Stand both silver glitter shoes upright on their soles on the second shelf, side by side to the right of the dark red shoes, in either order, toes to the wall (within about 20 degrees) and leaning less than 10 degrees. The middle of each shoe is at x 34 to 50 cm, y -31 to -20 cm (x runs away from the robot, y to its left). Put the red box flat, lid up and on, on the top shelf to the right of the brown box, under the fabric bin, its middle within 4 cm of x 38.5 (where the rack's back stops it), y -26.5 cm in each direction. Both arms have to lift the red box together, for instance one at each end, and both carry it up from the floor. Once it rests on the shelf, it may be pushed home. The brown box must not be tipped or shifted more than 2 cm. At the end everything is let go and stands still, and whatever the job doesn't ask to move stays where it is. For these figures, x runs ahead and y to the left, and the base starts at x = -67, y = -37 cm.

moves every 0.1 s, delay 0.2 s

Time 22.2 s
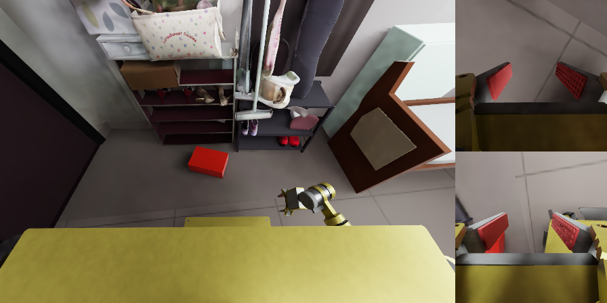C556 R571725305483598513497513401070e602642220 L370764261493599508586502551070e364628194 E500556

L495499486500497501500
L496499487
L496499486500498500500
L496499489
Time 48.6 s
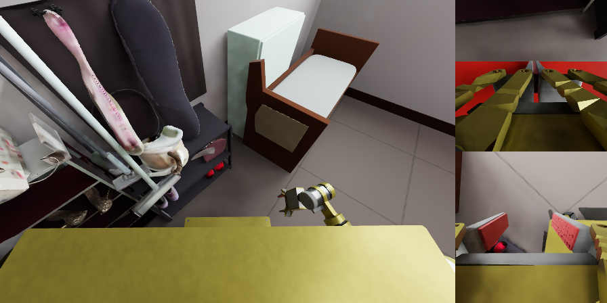C556 R572718313483598513497513401070e604635228 L367779249472591532577501564000e419629224 E500556

L499501502e499502507
L498501502
L499501501
L500502501
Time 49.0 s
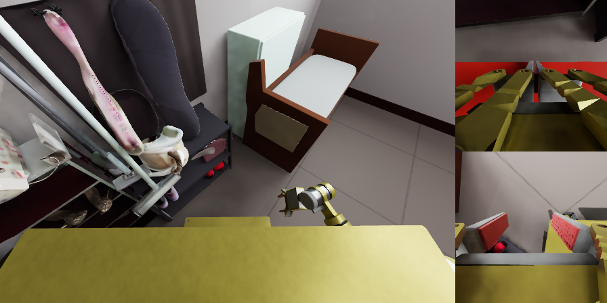C556 R572718313483598513497513401070e604635228 L365779250472591532577501564000e419630225 E500556

L500502502
L499501501
L499501501
L499501501
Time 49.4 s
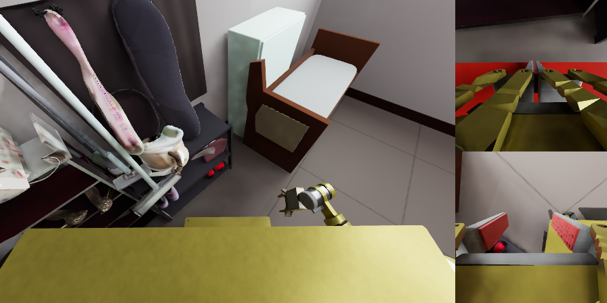C556 R572718313483598513497513401070e604635228 L364779251472590532577501564000e418630226 E500556

L499501501
L499501501
L500501502
L499501501
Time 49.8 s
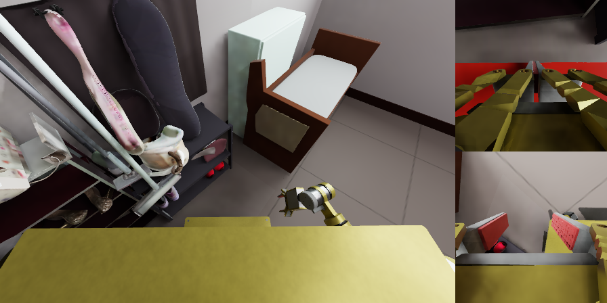C556 R572718313483598513497513401070e604635228 L364780252472590532577501564000e418630226 E500556

hold
hold
hold
hold
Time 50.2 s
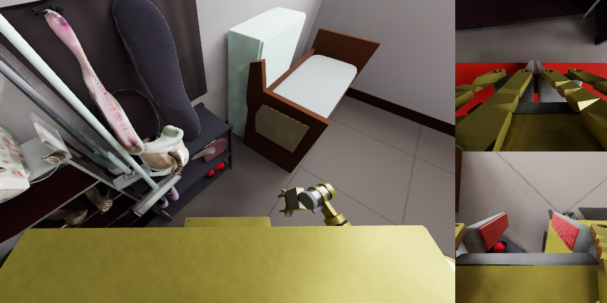C556 R572718313483598513497513401070e604635228 L364780253472591532577501564000e417630227 E500556

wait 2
L497503504
L494505508
L495505507
L495506507498500498500
L494508508495500496500
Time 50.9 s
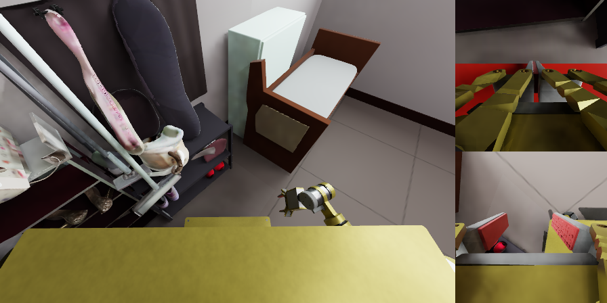C556 R572718313483598513497513401070e604635228 L361781256472590533577501564000e414631228 E500556

L495506506496500496500
L497507504495501496500
L497509503493501495500
L499506501496501497500
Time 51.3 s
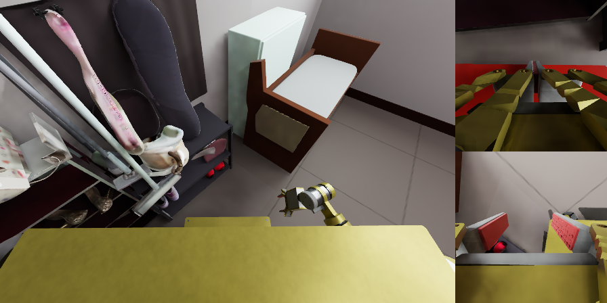C556 R572718314483598513498513401070e604635228 L359784259479595525575500566000e408632226 E500556

L500506499497503498500e481501492
L500508500495500496500
L500507499496501497500
L498506498497503498500e470500499
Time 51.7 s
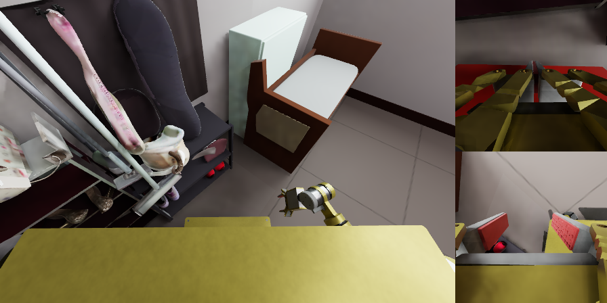C556 R572718313483598513497513401070e604635228 L359787260484597519576500565000e399632223 E500556

L498507501496500497500e465500502
L497507499495502498500e467500506
L499505501497502498500
L498503500
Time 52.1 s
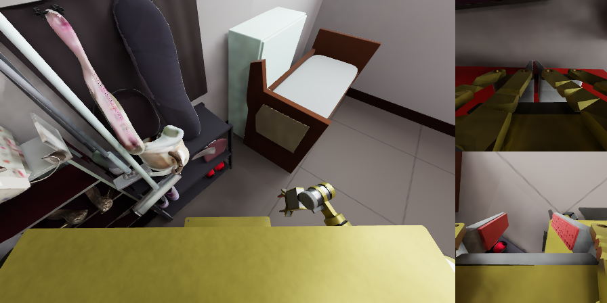C556 R572718313483598513497513401070e604635228 L359790260488598514576500565000e387633222 E500556

L498503500
L499503502e510503511
L500503501e509503512
L500504501
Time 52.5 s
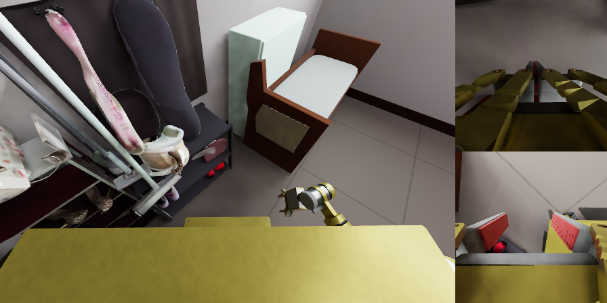C556 R572718313483598513497513401070e604635228 L358792258489599512578501563000e386633228 E500556

L500504502
L500503502
L500503502
L500504501
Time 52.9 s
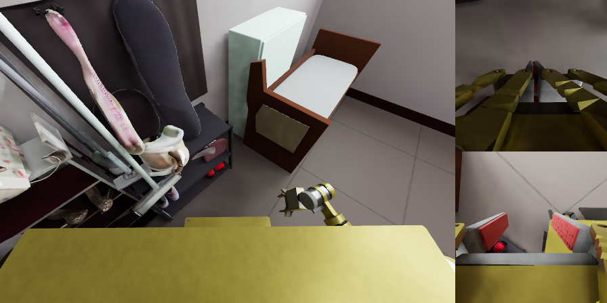C556 R572718313483598513497513401070e604635228 L358793258489599512578501563000e390634235 E500556

L500503502
L499502503
L499502502
L499502502
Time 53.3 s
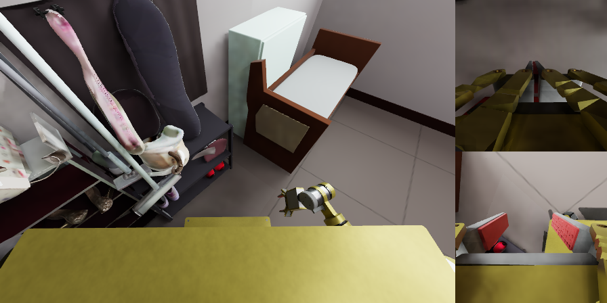C556 R572718313483598513497513401070e604635228 L359793259489599512577501563000e390634240 E500556

L499501502
L497500503
L496498504
L498498503
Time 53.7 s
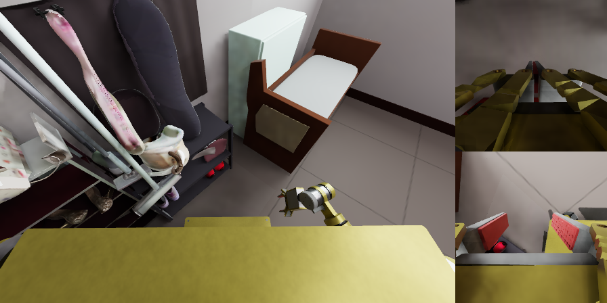C556 R572718313483598513497513401070e604635228 L358793260489599513577500564000e390634242 E500556

hold
hold
hold
hold
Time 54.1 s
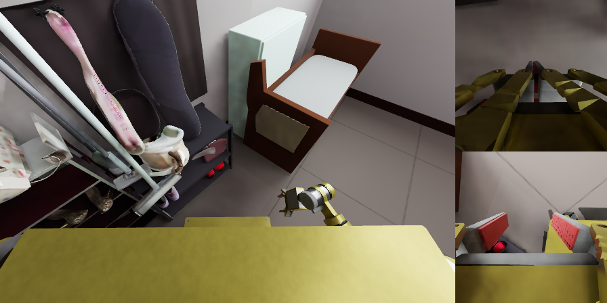C556 R572718313483598513497513401070e604635228 L358793261489599513577501564000e390634242 E500556

hold
hold
L499500500e498499501
L496499500e498499499
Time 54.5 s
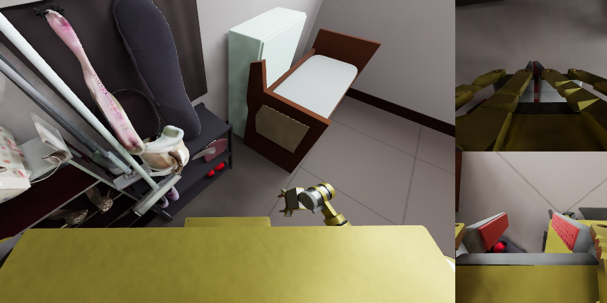C556 R572719313483598513497513401070e604635228 L358793261489599513577501564000e390634242 E500556

L493498501502501501500e499500495
L490497501503502502500e500500493
L487496500503501503500e500500490
L486494501504502503500e500500487
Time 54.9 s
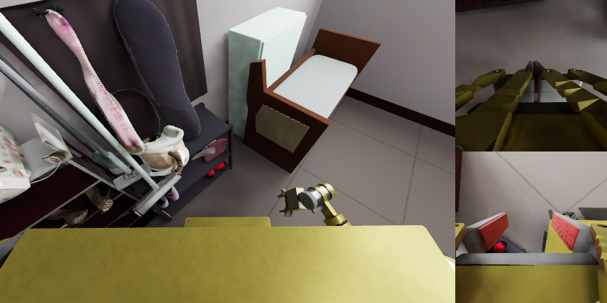C556 R572719313483598513497513401070e604635228 L355793261488598515578500563000e389634240 E500556

L485493503505502503500e499500483
L484493502505503504500e498499483
L484491504505503504500e498499482
L485489505506503504500e499498480
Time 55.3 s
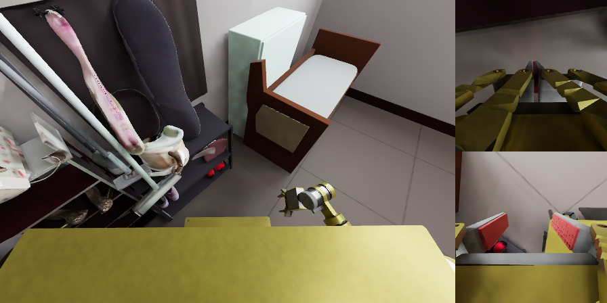C556 R572719313483598513497513401070e604635228 L348790263483596523580500560000e389634234 E500556

L487488505507503505500e499498480
L489487504507503505500e499497479
L492486504507502504500e498496477
L496486503506502504500e498495476
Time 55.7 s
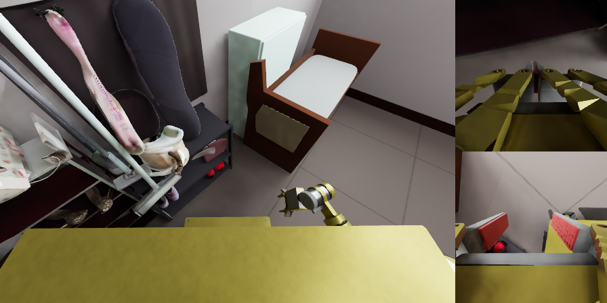C556 R572719313483598513497513401070e604635228 L341784266476591535583500556000e388633225 E500556

L499486502506502504500e498494476
L502486500506502503500e497494477
L506486497505501503500e498493476
L510487494504500503500e498492476
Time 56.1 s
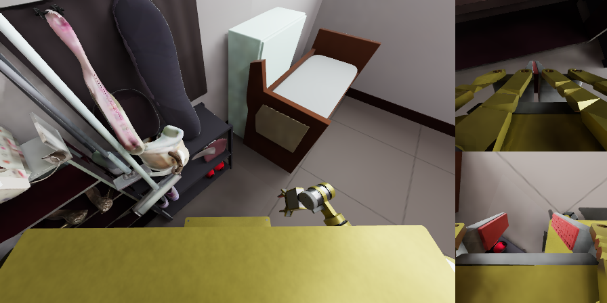C556 R572719313483598513497513401070e604635228 L341777268472585544585500553000e387630214 E500556

L513488491504499502500e498491477
L516489488503499501500e498491478
L519491484501499500500e499490477
L522492480500497499500e499490478
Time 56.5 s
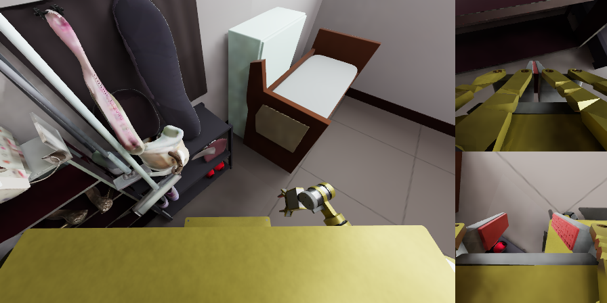C556 R572719313483598513497513401070e604635228 L346772265469582548584501554000e387627206 E500556

L524493479499497499500e499489479
L527495475498497498500e499489481
L528496473497497498500e499489482
L528496472496497497500e499490483
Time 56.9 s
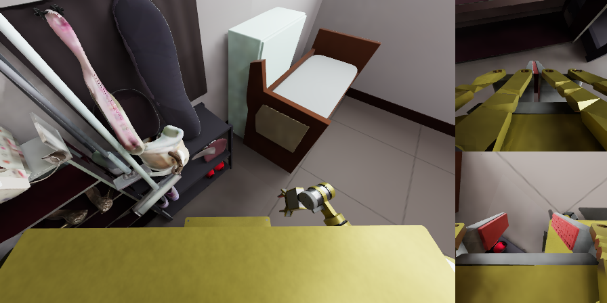C556 R572719313483598513497513401070e604635228 L357769255467583545582500558000e386623196 E500556

L529496471496497496500e499489484
L528497472495497497500e499491486
L527497473495497497500e500492489
L525497476496497496500e500492489
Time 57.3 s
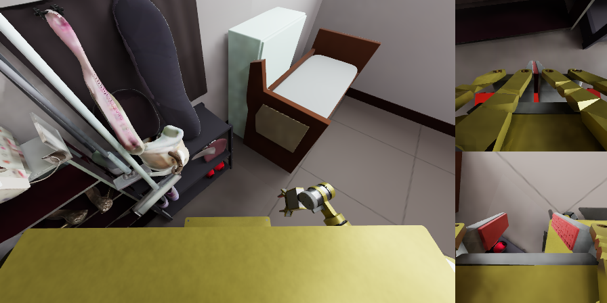C556 R572719313483598513497513401070e604635228 L367768244469587539579501561000e386619190 E500556

L522497478496498497500e499493491
L518497483497498497500e499495493
L514499487497499498500e500496495
L508499492e500498498
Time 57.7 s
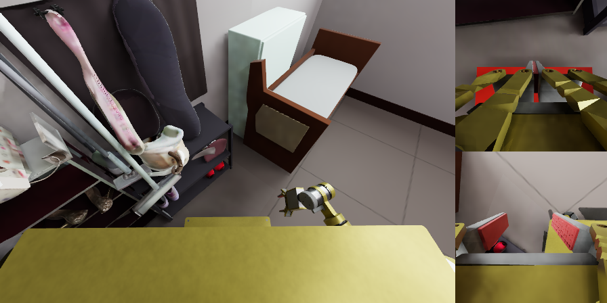C556 R572719313483598513497513401070e604635228 L377767235472590532577501564000e386616186 E500556

L504499497e499499499
hold
hold
hold
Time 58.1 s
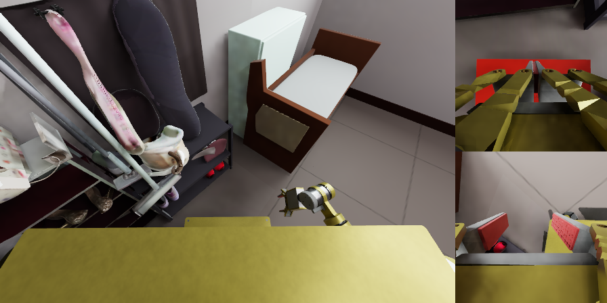C556 R572719313483598513497513401070e604635228 L379767234472591531577502564000e386616186 E500556

hold
B501495500
B501490500
B501485500
B501487500
B500491500
hold
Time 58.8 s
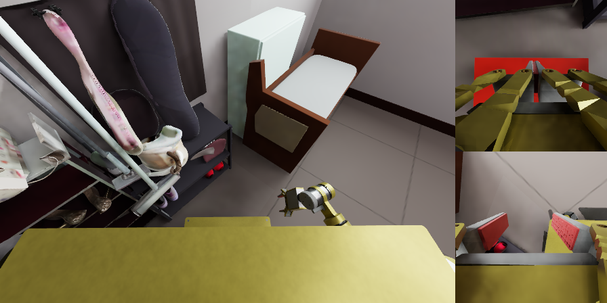C556 R573719313483598513497513401070e604635228 L380767234472591532577501564000e386616185 E500556

hold
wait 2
L496504503
L493508506
L493508507
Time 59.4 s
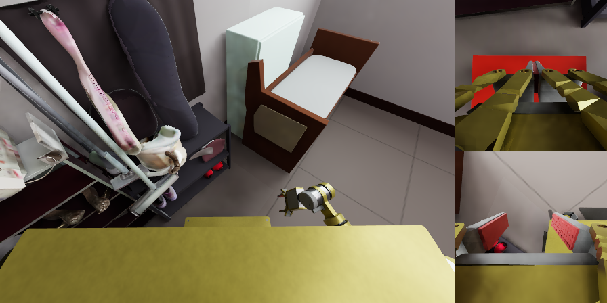C556 R574724311483598513499513401070e607641226 L381774228472591530576502565000e389623182 E500556

L493506506
L494506506
L495506505
L496504504500501499500
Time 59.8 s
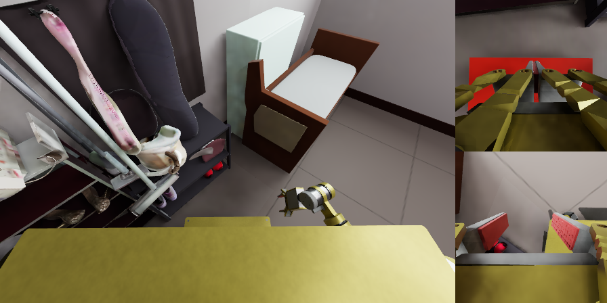C556 R574724311483598513499513401070e607641226 L379776231472591531576502565000e388624184 E500556

L496504503
L496504503
L498505504
L498504503
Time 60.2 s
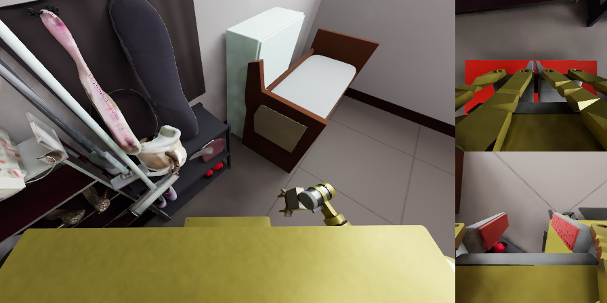C556 R574724311483598513499513401070e607641226 L377778232473591531576501565000e387626187 E500556

L498503502
L498504502
L498503502
L498502502
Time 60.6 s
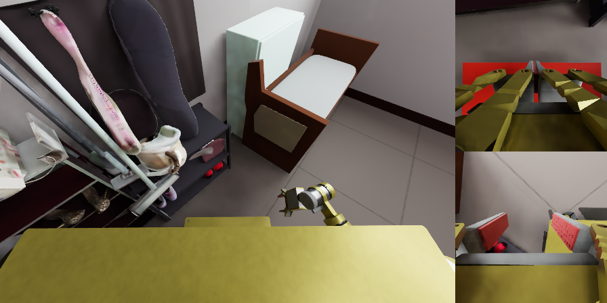C556 R574724311483598513499513401070e607641226 L376780233473591531577501564000e387627189 E500556

L498502502
L499502502
hold
L500501500
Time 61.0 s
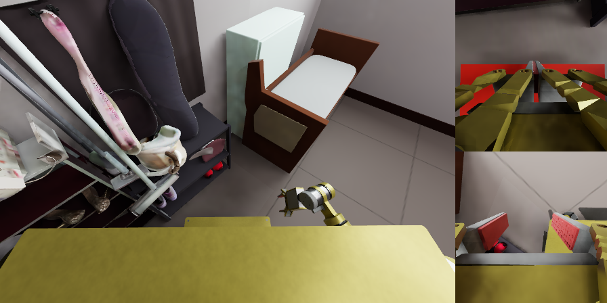C556 R574724311483598513499513401070e607641226 L375781233473591531577501564000e387628190 E500556

L500502500
L500502501
L500502501
L500502500
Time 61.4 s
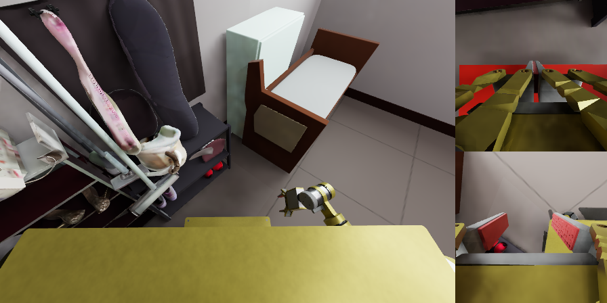C556 R574724311483598513499513401070e607641226 L375782233473591531577501564000e388629191 E500556

L500502500
L500502500
L500502501
L500502500
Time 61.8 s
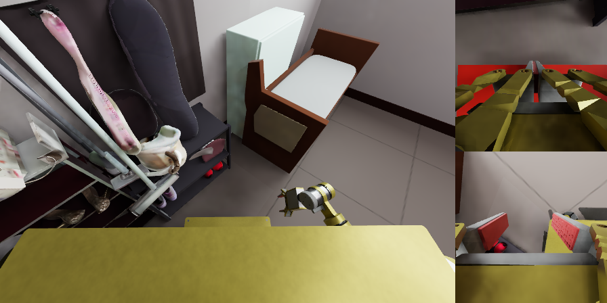C556 R574724311483598513499513401070e607641226 L374783233473591531576501564000e388629192 E500556

L500502500
hold
hold
hold
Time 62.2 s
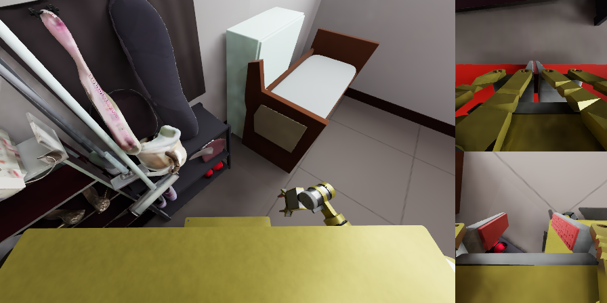C556 R574724311483598513499513401070e607641226 L374784233472591531576501564000e388630193 E500556

hold
hold
L501502500
L500503500
L500502501
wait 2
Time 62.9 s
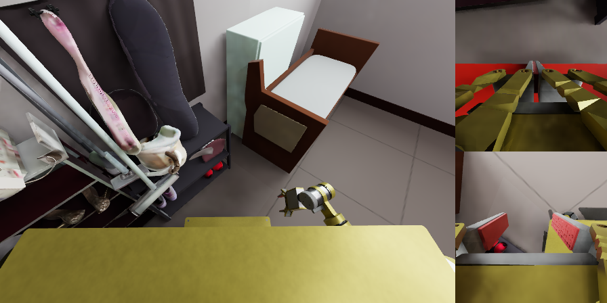C556 R574724311483598513499513401070e607641226 L374785233473591531576501564000e389631194 E500556

L500501500
hold
L500501500
hold
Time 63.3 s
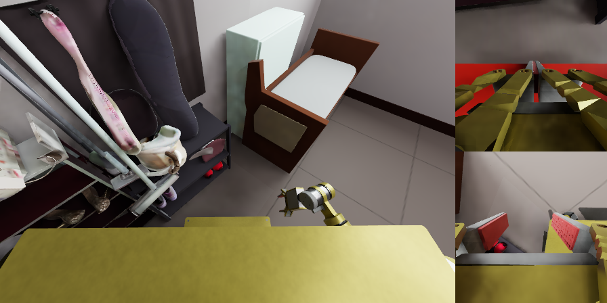C556 R574724311483598513499513401070e607641226 L374785233473591531576501564000e389631195 E500556

L500501500
L498501502
L497500504
L496500505
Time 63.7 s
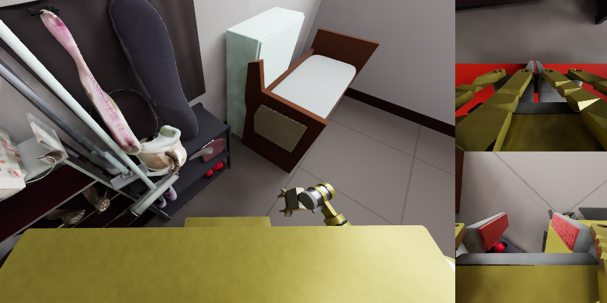C556 R574724311483598513499513401070e607641226 L374786234473591531576501564000e389631195 E500556

L496500505
L497501503
L498501503
L498501504
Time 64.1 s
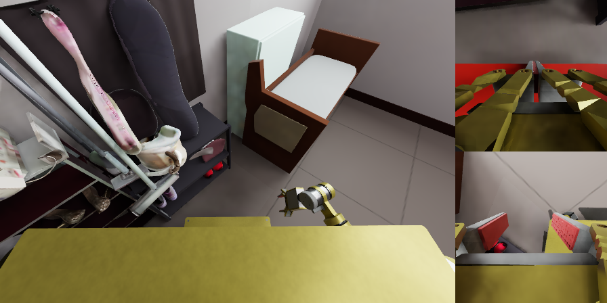C556 R574724311483598513499513401070e607641226 L373786236472591531576501565000e388631196 E500556

L497501504
L497501503
L498500502
L499500502
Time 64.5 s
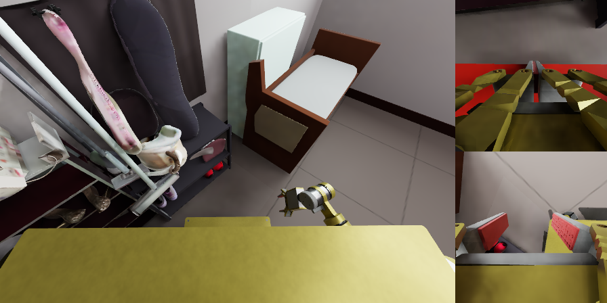C556 R574724311483598513499513401070e607641226 L372786237472591531576501564000e387632196 E500556

L499501501 B501499495
L498501501 B501499494
L498501501 B501499494
L499501501 B501499494
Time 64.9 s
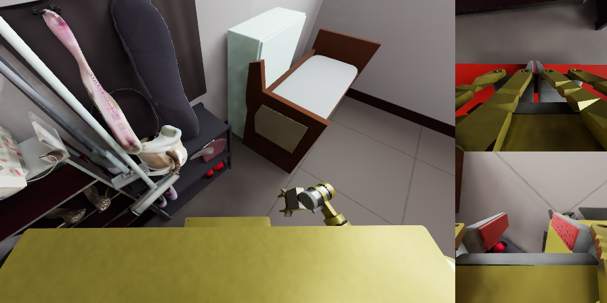C556 R574724311483598513499513401070e607641226 L371786238472591531576501565000e387632197 E500556

L499501501 B501499494
L498501501 B501499494
L498501501 B501499494
L499501501 B501499494
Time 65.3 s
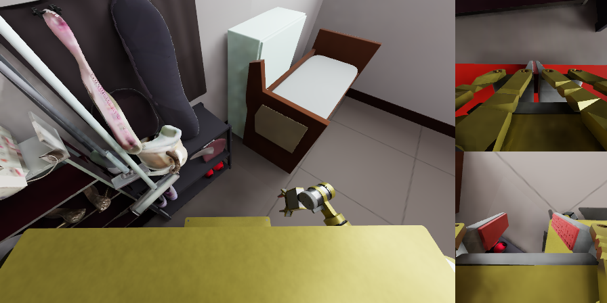C556 R574724311483598513499513401070e607641226 L370786239472591531576501565000e386632197 E500556

L499501501 B501499494
L498501501 B501499493
L498501501 B500499492
B500499492
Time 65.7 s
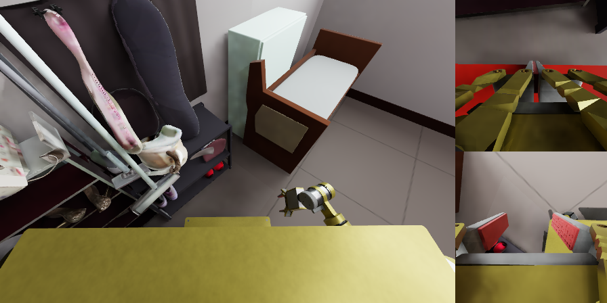C556 R574724311483598513499513401070e607641226 L369786241472591532576501565000e386632198 E500556

hold
hold
hold
hold
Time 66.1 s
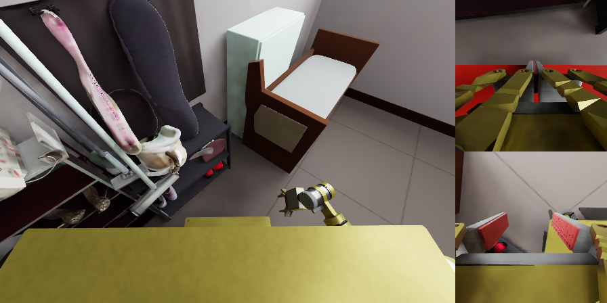C556 R574724311483598513498513401070e607641226 L369786241472591531576501565000e386632198 E500556

hold
L500501501
L499501502
L497502502
L497503503499500499500
L497503503498500498500
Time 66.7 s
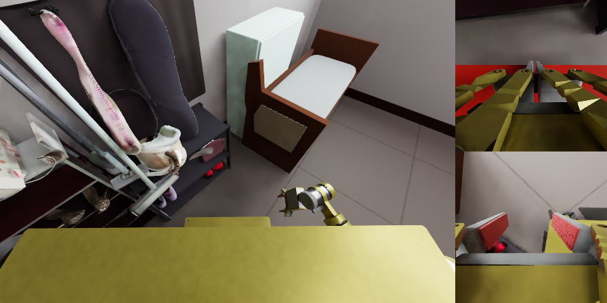C556 R574724311483598513499513401070e607641226 L368786241472591531576501565000e385632199 E500556

L497503504498500498500
L497504504498500498500 B500499494
L496505504497499498500 B501499494
L496506504497499498500 B501499494
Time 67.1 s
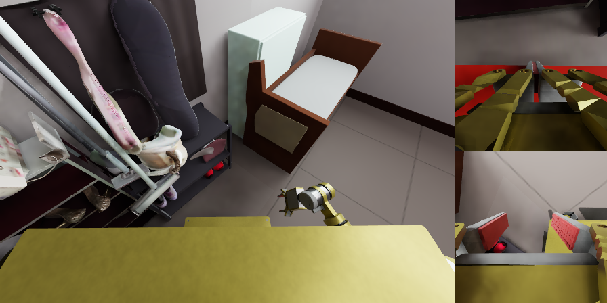C556 R574724311483598513499513401070e607641226 L366787245475593528576501565000e381633202 E500556

L497507504497500497500 B501499493
L497508502497500498500 B501499493
L497509502498500498500 B501499494
L499510501497500497500 B500499494
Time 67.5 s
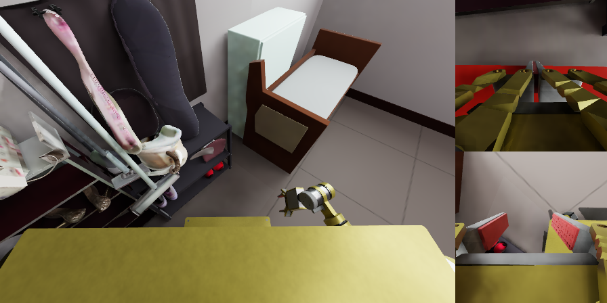C556 R574724311483598513498513401070e607641226 L364789247478594525576501564000e376633207 E500556

L500511500497500498500 B500499494
L500500500500500500500 B500500500
L500500500500500500500 B500500500
L499506486496499500500
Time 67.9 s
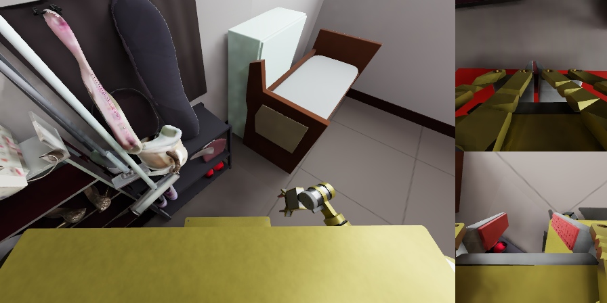C556 R574724311483598513498513401070e607641226 L362788249478594525577501564000e374634210 E500556

L499498493
hold
L498500499
hold
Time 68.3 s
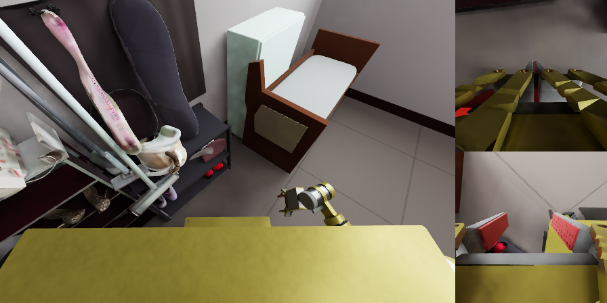C556 R574724311483598513499513401070e607641226 L363790245479595521576502565000e373633209 E500556

hold
hold
hold
hold
